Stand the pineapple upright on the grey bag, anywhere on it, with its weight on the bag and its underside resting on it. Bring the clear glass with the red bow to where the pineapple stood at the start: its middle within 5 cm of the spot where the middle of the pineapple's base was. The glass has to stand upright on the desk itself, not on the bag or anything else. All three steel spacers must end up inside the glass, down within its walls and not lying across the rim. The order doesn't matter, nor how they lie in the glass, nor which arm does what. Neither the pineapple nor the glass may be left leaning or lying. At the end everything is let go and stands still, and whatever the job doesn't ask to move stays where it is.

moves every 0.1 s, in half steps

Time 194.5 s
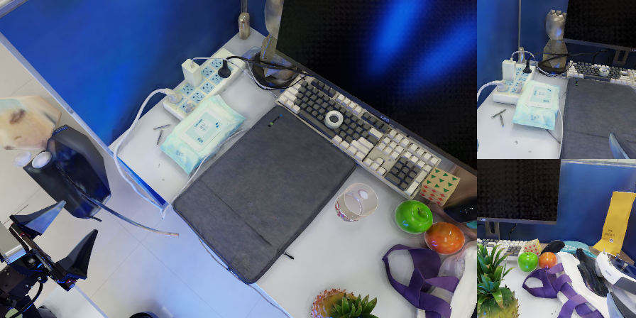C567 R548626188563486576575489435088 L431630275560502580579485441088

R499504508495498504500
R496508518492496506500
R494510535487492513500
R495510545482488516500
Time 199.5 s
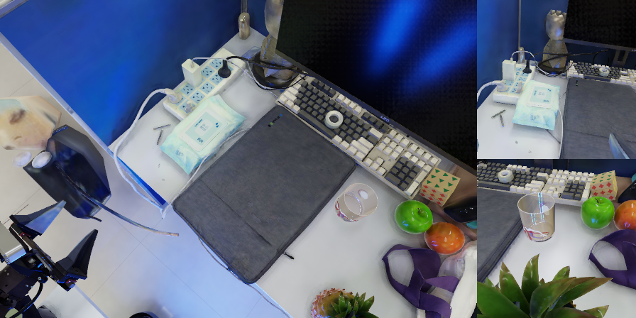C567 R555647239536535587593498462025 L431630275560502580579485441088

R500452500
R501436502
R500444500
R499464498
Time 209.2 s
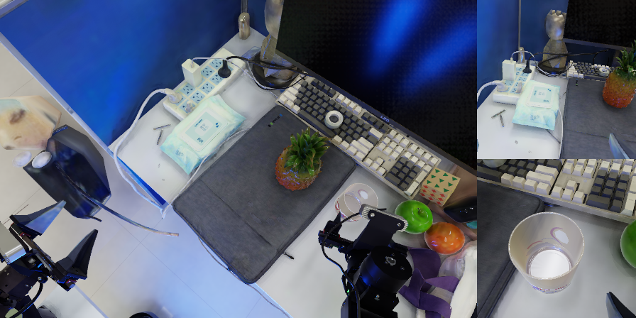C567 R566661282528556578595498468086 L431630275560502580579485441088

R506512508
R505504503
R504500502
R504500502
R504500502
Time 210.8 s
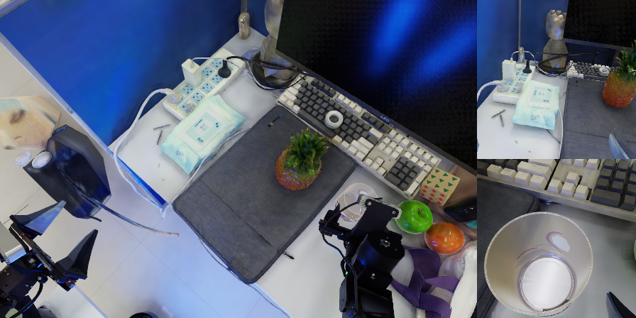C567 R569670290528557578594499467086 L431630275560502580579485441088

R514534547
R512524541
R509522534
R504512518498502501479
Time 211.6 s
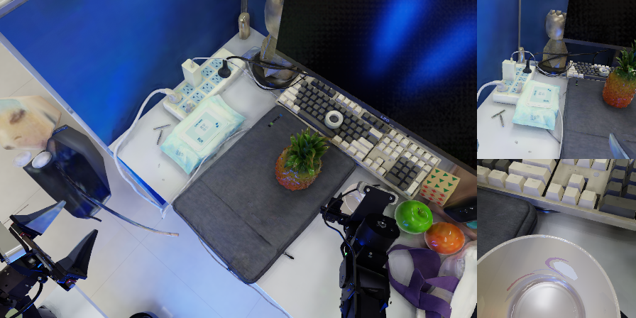C567 R572676297528557578594499466076 L431630275560502580579485441088

R496500501502500499490
R498486501
R500472500
R499450498
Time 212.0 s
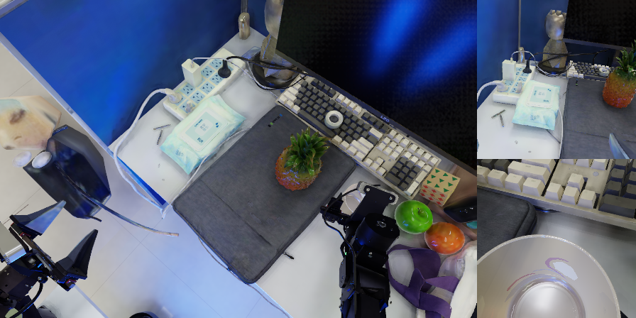C567 R572676297528558577594499466076 L431630275560502580579485441088

R498428501
R501420507
R502424509508498497490
R499450506506498498490
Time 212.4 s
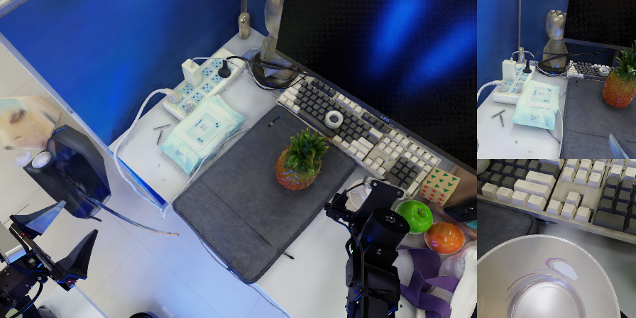C567 R572668297528559576594499466076 L431630275560502580579485441088

R498468504
R499472506
R501470507508500497490
R501468507508500497490
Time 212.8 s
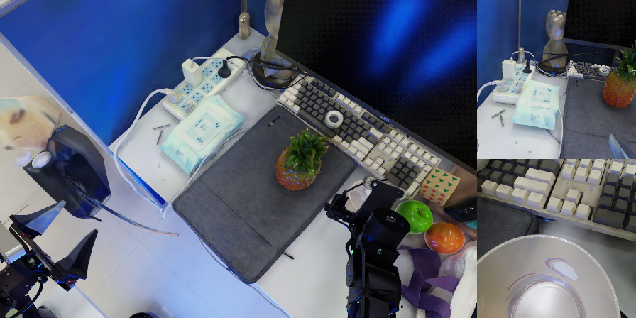C567 R572668297528559575594499466076 L431630275560502580579485441088

R501468507508500497490
R501472507506500498490
R502480506
R500490503
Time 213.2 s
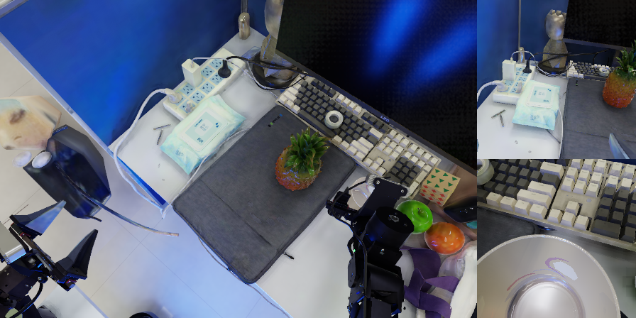C567 R572664297528557577594499466076 L431630275560502580579485441088

hold
hold
hold
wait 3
R484500492500496500490
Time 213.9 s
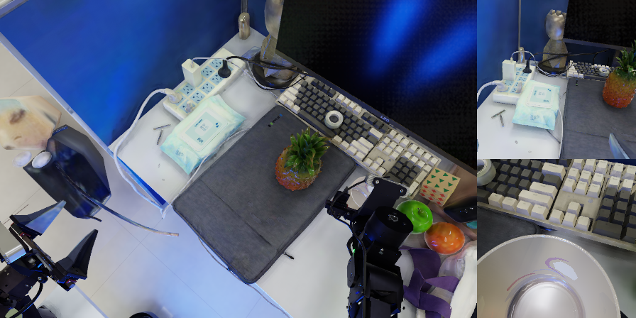C567 R571664297528557577594499466076 L431630275560502580579485441088

R468500485500494500490
R447500478502492499490
R436502477502488499490
R432504475500488500490
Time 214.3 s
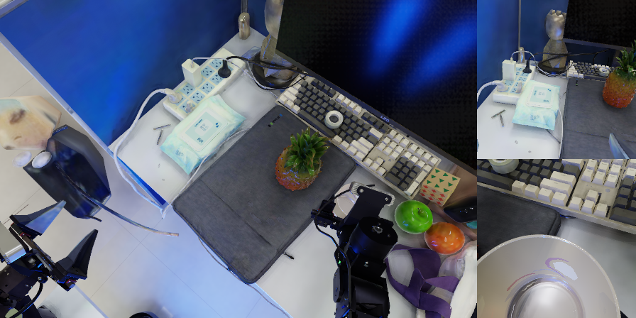C567 R561663293525557579596499471076 L431630275560502580579485441088

R432502475500488500490
R431502478500488500490
R431504480500488500490
R429506484500488500490
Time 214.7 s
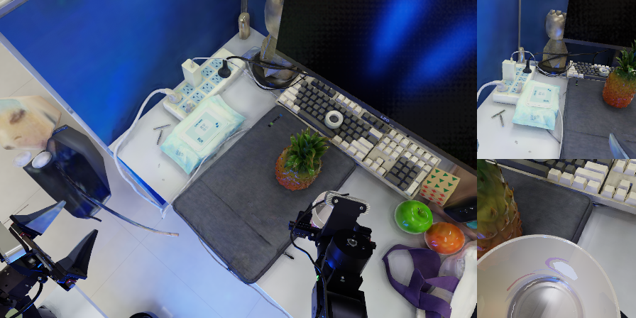C567 R548663289519557580598499478076 L431630275560502580579485441088

R429508487500486500490
R430506492500486500490
R429506494500488500490
R428508499499488498490
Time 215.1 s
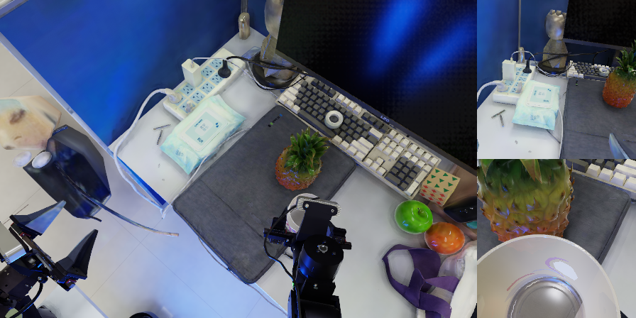C567 R534662287512556582599499486076 L431630275560502580579485441088

R427508501497486500490
R428510506498486501490
R429510507498486501490
R429510513497486500490
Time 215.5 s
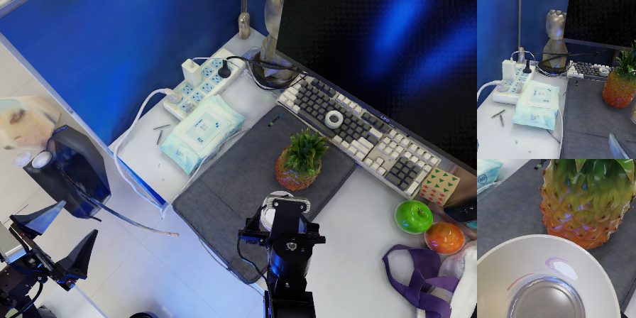C567 R520661289505555583600499495076 L431630275560502580579485441088

R430512517497488500490
R430518517497488500490
R433526515494488499490
R433524515494486499490
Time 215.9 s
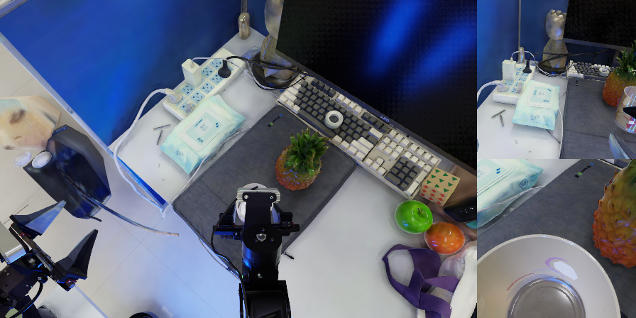C567 R506661293497554584600499504076 L431630275560502580579485441088

R431520516494486499490
R431520516494486499490
R431522516494486499490
R431524516494486499490
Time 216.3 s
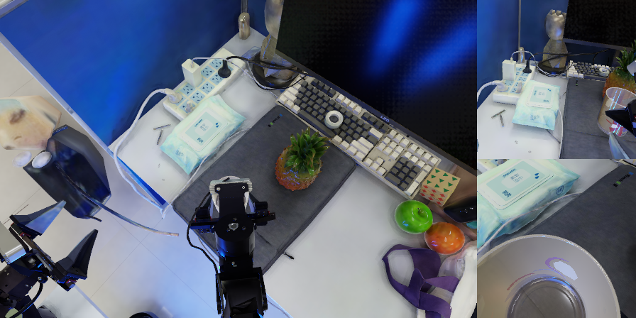C567 R493661297490554583599499512076 L431630275560502580579485441088

R430524514494486499490
R448540508494490499490
R467558503494492499490
R487562500494496499490
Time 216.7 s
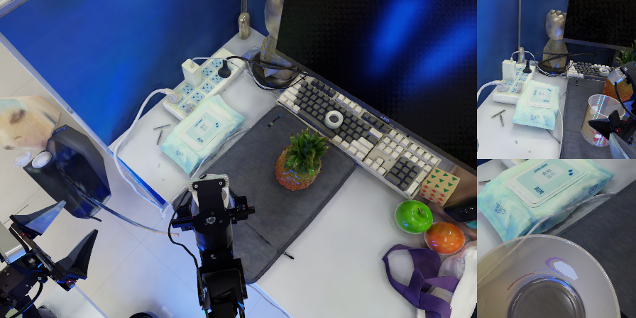C567 R484665299485555582598499518076 L431630275560502580579485441088

R500550500
R500534500
R500524500
R502522499497500500514
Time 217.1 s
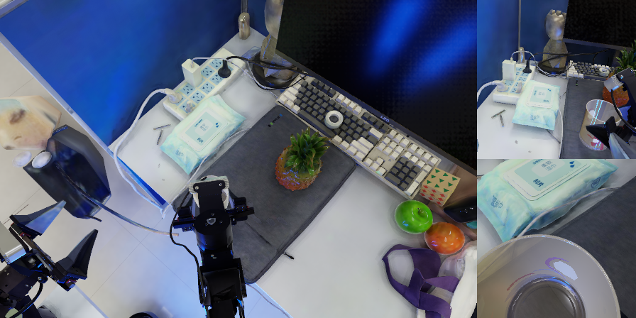C567 R483668299485555582598499518077 L431630275560502580579485441088

R500522497496500498511
R502524496496500498509
R502528493493500498500
R502522493494500499500
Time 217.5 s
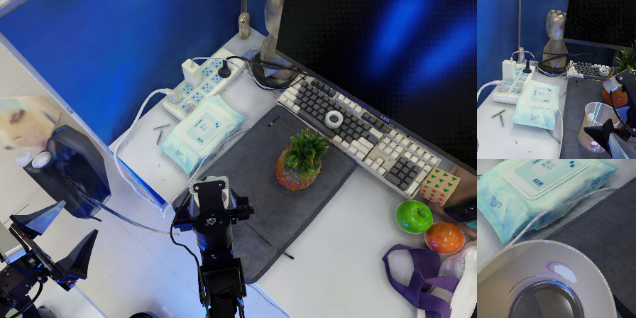C567 R483669299485555582598499518086 L431630275560502580579485441088

R502514496
R504498482
R505486468
R511454443
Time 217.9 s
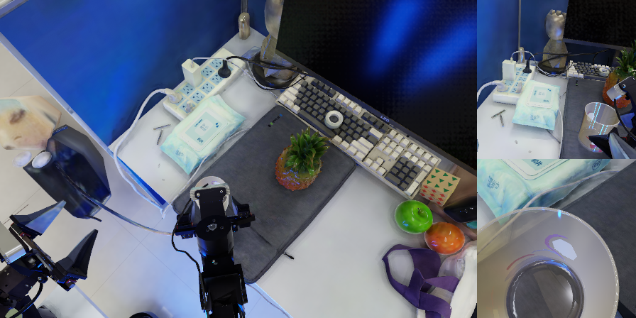C567 R484670294486558580598499518086 L431630275560502580579485441088

R513426429
R513420423
R513428423
R510446439
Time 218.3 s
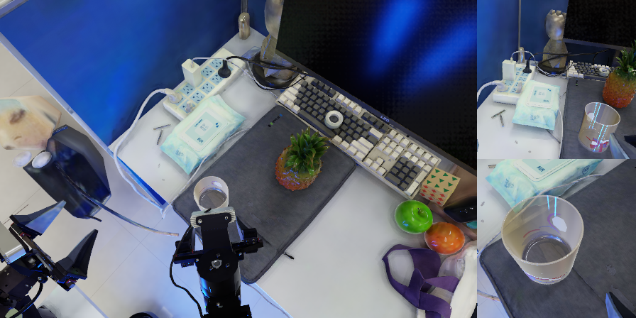C567 R487657280486556581598499518086 L431630275560502580579485441088

R507462457
R504484476
R503494490
R500496497
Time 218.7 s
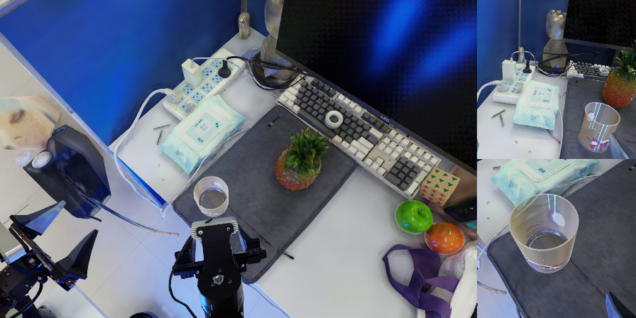C567 R488654276486556581598499518086 L431630275560502580579485441088

R500496497
R500494497
R499494498
R500496500
hold
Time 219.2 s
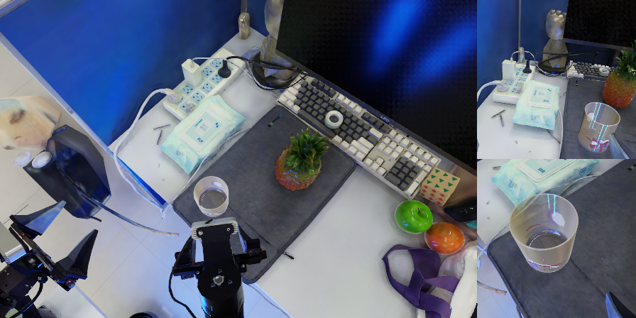C567 R488654276486556581598499518086 L431630275560502580579485441088

hold
L503508513494498502460
L506514523488498504460
L511522540481498508460
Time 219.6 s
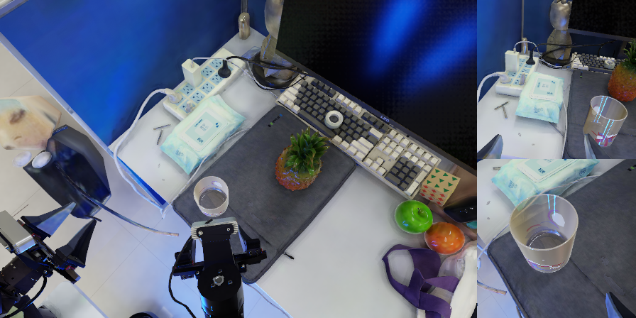C567 R488654276486556582598499518086 L431633278558510581581485443049

L514524550476498509461
L516528556473496508474
L517526558473496508490
L516524559472496509500
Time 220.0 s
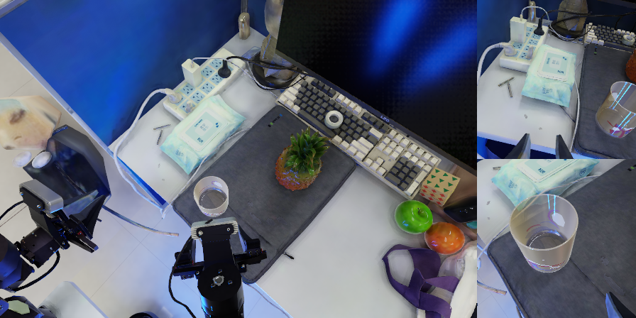C567 R488654276486556582598499518086 L434641289554531578584481449017

L514526560473494511500
L514528560473494511500
L514530560471494512500
L514530560470494511500
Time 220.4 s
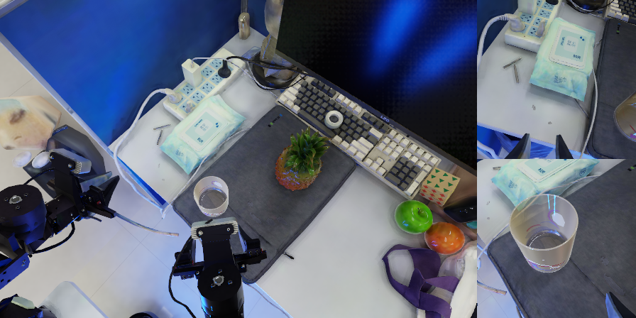C567 R488654276486556582598499518086 L437647301547550572588479457017

L513536559469494512500
L512538557467494513500
L511538555467494513500
L512538554467494513500
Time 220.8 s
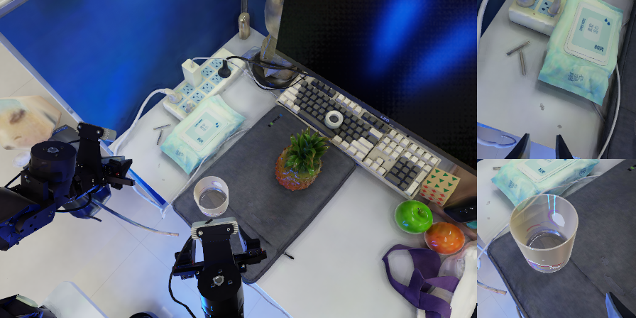C567 R488654276486556582598499518086 L440653312540566563591479464017

L512538554467494513500
L509538554467492513500
L508540552466492514500
L508540549466494514500
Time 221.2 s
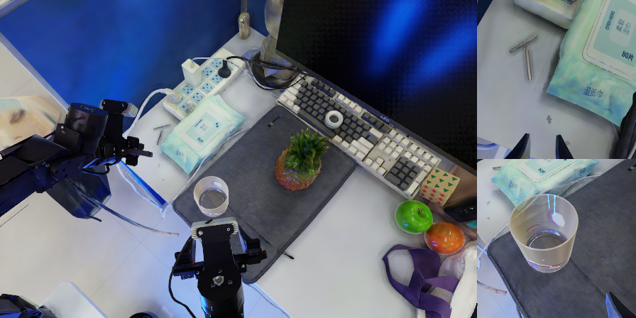C567 R488654276486556582598499518086 L443661325531583547594481472017

L508540549467494516500
L506542546468494515500
L502542542471494512500
L497530522480494510500
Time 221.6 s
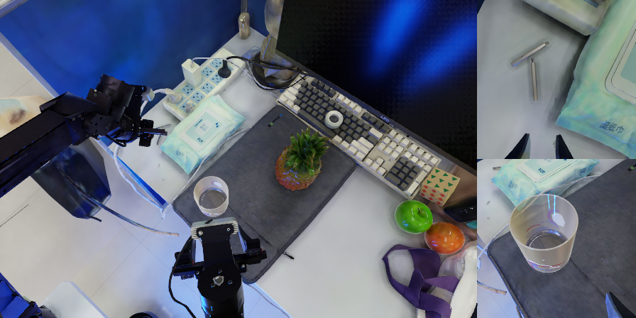C567 R488654276486556582598499518086 L445669335523591534596484478017

L494528512488496507500
L494528512492498503500
L493530513494498502500
L494524512
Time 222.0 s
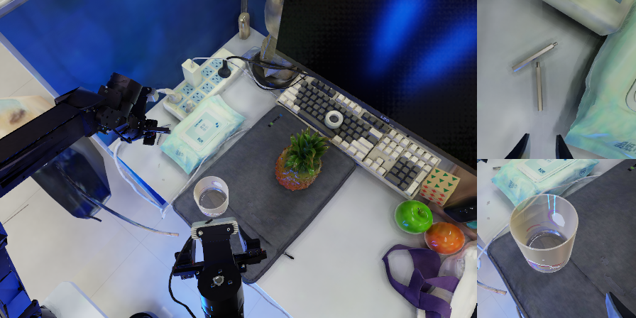C567 R488654276486556582598499518086 L445675338520594528597485481017

L497510510
L499508508
L499508506498500501500
L498512507
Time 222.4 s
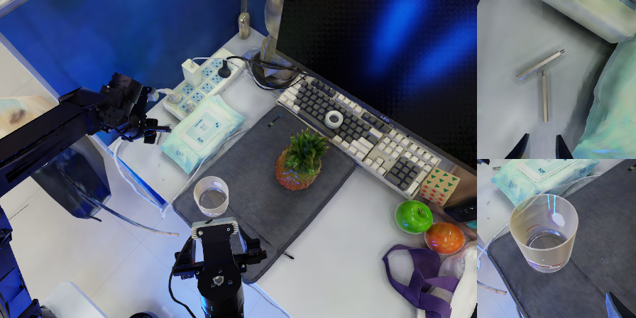C567 R488654276486556582598499518086 L444678340519594528597485482017

L497512505
L497512502
L498508504
L498504501
